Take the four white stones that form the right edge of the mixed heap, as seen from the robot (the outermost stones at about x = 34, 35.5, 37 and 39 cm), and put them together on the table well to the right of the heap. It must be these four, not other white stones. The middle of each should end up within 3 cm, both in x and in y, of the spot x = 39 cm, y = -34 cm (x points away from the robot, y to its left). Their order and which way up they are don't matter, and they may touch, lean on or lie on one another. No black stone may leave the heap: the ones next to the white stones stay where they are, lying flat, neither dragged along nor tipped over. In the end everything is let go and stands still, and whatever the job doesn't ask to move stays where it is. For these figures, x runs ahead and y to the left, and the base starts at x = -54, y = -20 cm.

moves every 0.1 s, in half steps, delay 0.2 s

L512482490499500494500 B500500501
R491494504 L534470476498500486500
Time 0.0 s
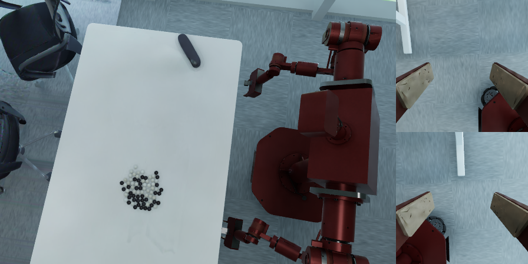C578 R575912403468595503519503598074e666819393 L538910209466594506520500598074e628819185 E500548

R489494506 L553440458496500478500
R494496503 L571418445495500470500
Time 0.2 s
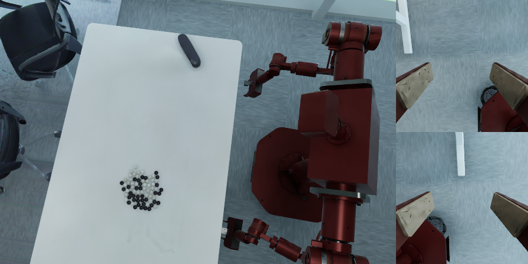C578 R575912403468595503519503598074e666819393 L539906207469595506520500598074e629819183 E500548

R494496503 L574404438494500467500
R494496503 L570396437494502465500
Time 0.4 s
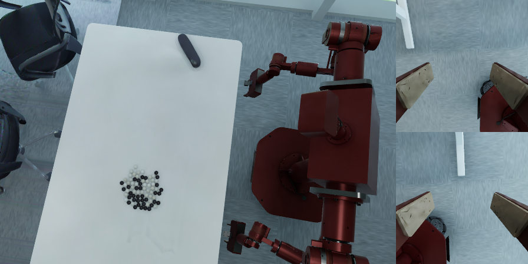C578 R575912403468595503519503598074e666819393 L546897202479598504520500598074e629818179 E500548

R496498503 L560388436492506467500
L548382439491510471500
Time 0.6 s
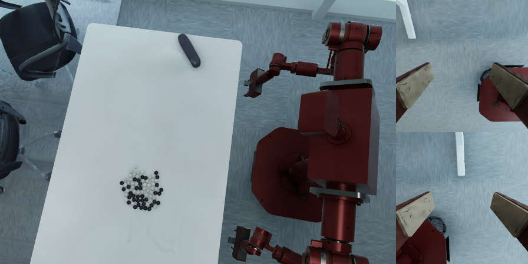C578 R575912403468595503519503598074e666819393 L551888197489599502520500598074e628817176 E500548

L534380439491516473500
L524376439491520473500
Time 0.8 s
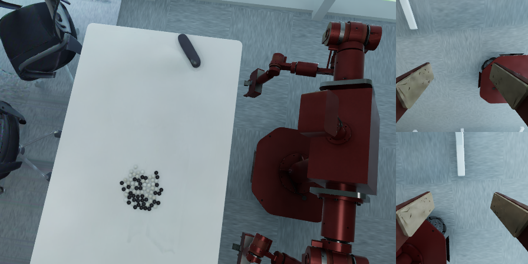C578 R575912403468595503519503598074e666819393 L558873189502600498524501597074e622817170 E500548

L509372446491520475500
L497372450491520475500
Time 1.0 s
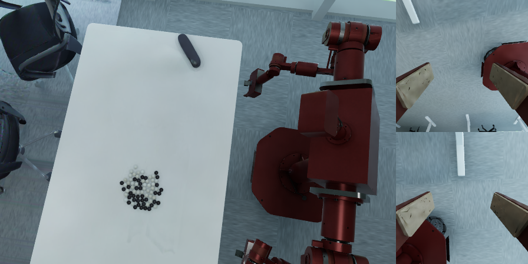C578 R575912403468595503519503598074e666819393 L561859182512599495532501595074e613817167 E500548

L463378466496536487500
L434384483502552498500
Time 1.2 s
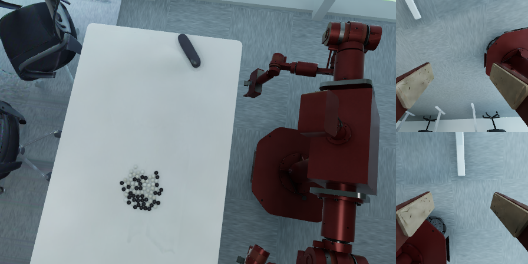C578 R575912403468595503519503598074e666819393 L561849178518598491537501593074e604816165 E500548

L405406505505558503500e366422434
L389426516505560507500e379424461
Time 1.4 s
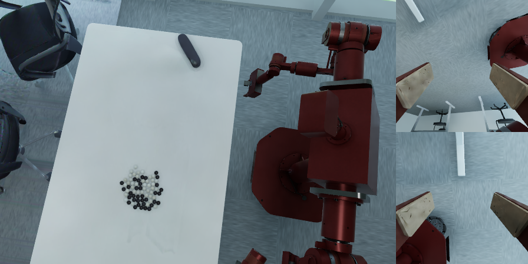C578 R575912403468595503519503598074e666819393 L553833176519597487556500583074e585811161 E500548

L389452528512562508500
L398474530516564507500
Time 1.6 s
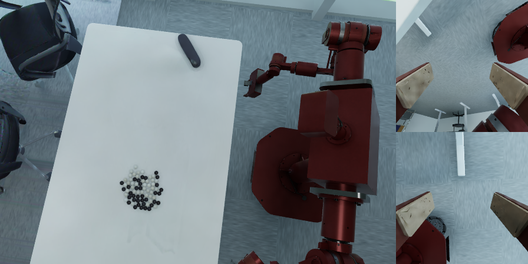C578 R575912403468595503519503598074e666819393 L542825177513598485573501568074e573803156 E500548

L403492536517562505500e453444474
L401500538517558503500e456448479
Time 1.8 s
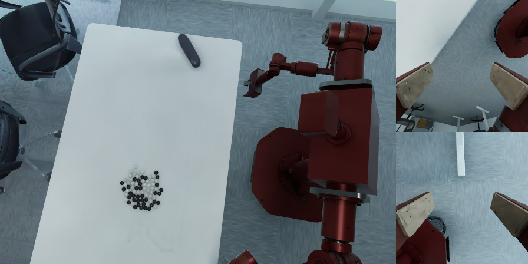C578 R575912403468595503519503598074e666819393 L533822180508599487585500553074e566799155 E500548

L414502532513550504500
L426504527511542504500
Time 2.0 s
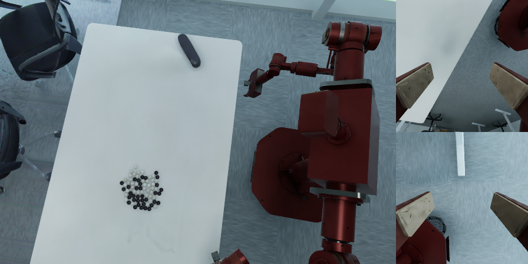C578 R575912403468595503519503598074e666819393 L520822185503600493597499526074e560792153 E500548

L445504522511532502500
L460504517508524501500
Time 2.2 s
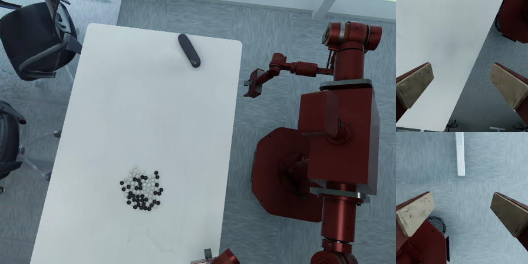C578 R575912403468595503519503598074e666819393 L511822188500600496600500509074e557789153 E500548

L481504507504512499500
L496502501
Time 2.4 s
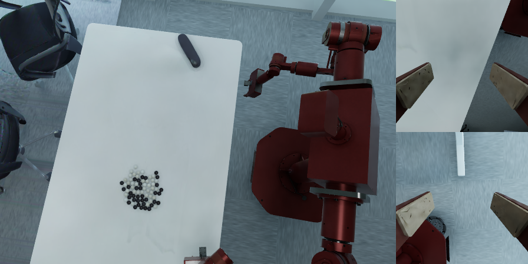C578 R575912403468595503519503598074e666819393 L508822189499600498600501502074e555788153 E500548

L504504499
L504504499
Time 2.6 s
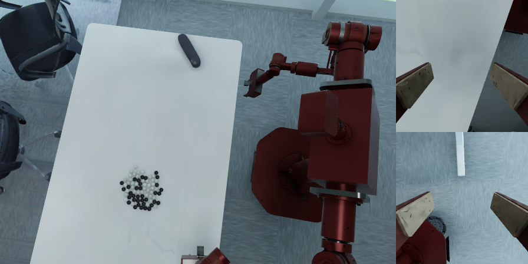C578 R575912403468595503519503598074e666819393 L506822190498600499600502498074e554787154 E500548

L504504499
L504504499
L502504500
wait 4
B504498497
B509496493
B513494489
B517492489
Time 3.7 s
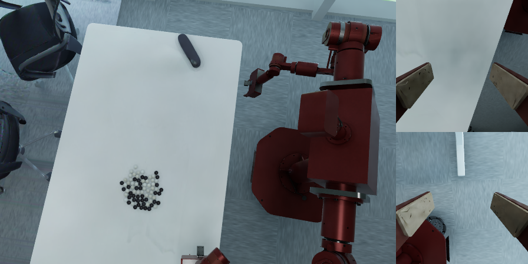C578 R575912403468595503519503598074e666819393 L505822190499600500600501498074e553787154 E500548

B518491487
B518491486
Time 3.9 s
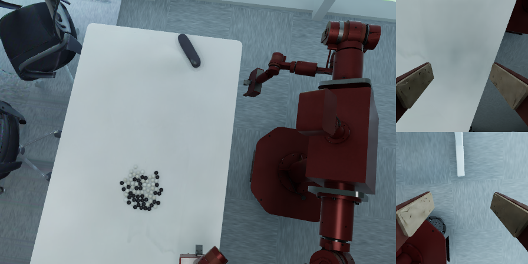C578 R574912404468595503520503598074e665819394 L503822192499600500600501497074e552787155 E500548

B518491486
B518492486
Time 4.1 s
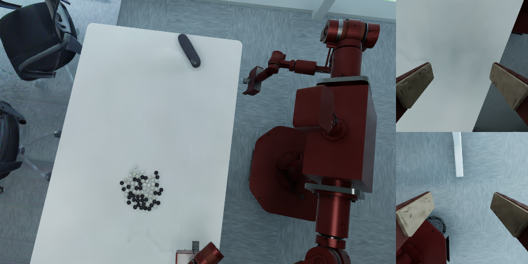C578 R574912407468595504521503598074e665819395 L500822195499600500600501496074e548787158 E500548

B518492486
B518492486
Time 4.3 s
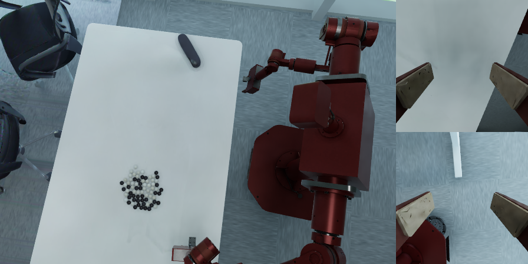C578 R573912410468595504523503597074e664819396 L497822199499600500600501495074e544787161 E500548

B518491486
B518491486
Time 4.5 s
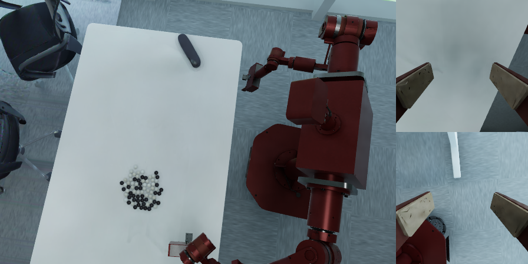C578 R573912412468595505524503597074e663819398 L494822203499600500600501493074e540787164 E500548

B518491486
B518491486
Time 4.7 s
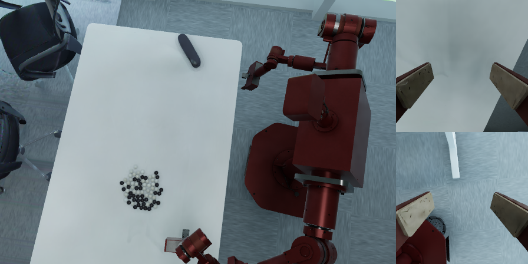C578 R573912415468595505525503597074e663819399 L490822207499600500600501492074e536787168 E500548

B518491487
B518491487
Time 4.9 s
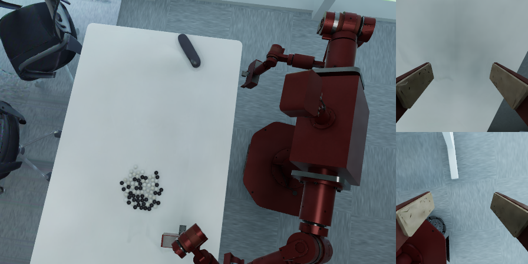C578 R572912417468595506526503596074e662819401 L487822210499600500600501491074e533787171 E500548

B518492487
B518492486
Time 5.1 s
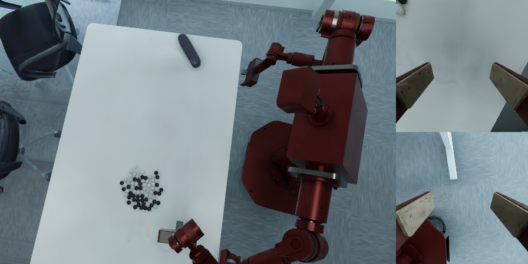C578 R572912420468595506528503596074e662819402 L484822214499600500599501489074e529787174 E500548

B518492486
B518491486
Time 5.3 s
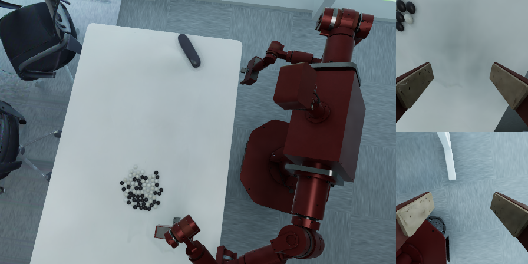C578 R572912423468595506529503596074e661819403 L481822218499600500599501488074e526787177 E500548

B518491486
B518491486
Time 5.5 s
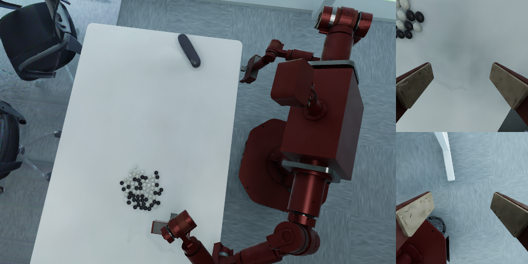C578 R571912425469595507530503595074e661819405 L478822221499600500599501487074e522787180 E500548

B518491486
B518492486
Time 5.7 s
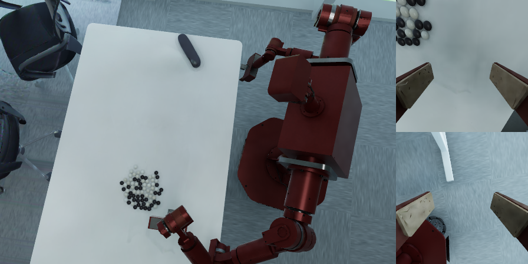C578 R571912428469595507532503595074e660819407 L474822226499600500599501485074e518787184 E500548

B518492487
B518492486
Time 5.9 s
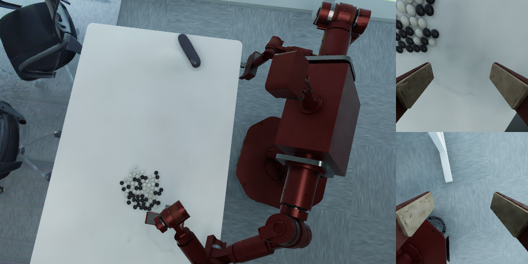C578 R571912430469595508533503594074e660819408 L472822229499600500599501484074e515787187 E500548

B518492486
B518491486
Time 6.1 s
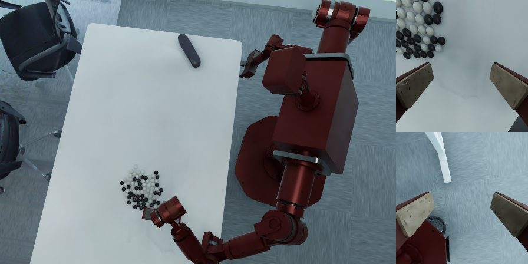C578 R571912434469595508534503594074e659819409 L469822234499600500598501482074e511787191 E500548

B518491486
B518491486
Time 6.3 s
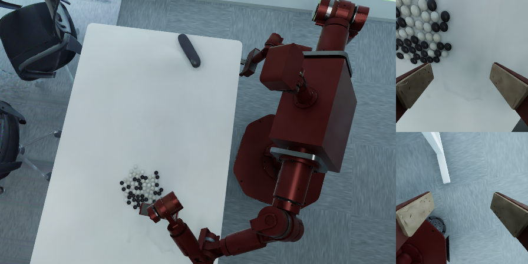C578 R571912436469595509536503593074e659819411 L466822238499600500598501481074e508787194 E500548

B518492486
B518492487
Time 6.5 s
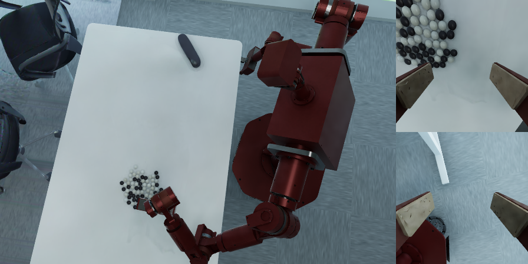C578 R571912439469595509537503593074e658819412 L463822242499600500598501480074e504787198 E500548

B518492487
B518492487
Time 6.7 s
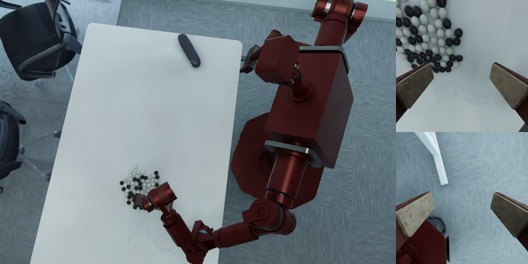C578 R571912441469595509538503592074e658819413 L461822245499600500598501479074e502787201 E500548

B518491486
B519491486
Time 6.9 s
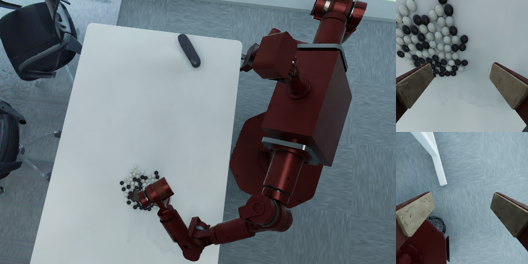C578 R571912443469595510539503592074e658819415 L459822249499600500597501477074e499787204 E500548

B519491486
B519492486
